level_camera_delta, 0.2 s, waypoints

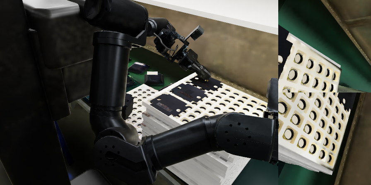R 339 445 500, 27 57 78, 94 2 -33, 107. L 273 447 821, 77 57 -28, -35 0 -94, 6. Camera 707, 0 54 84, 100 0 0

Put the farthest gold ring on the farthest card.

L504508499500500500494
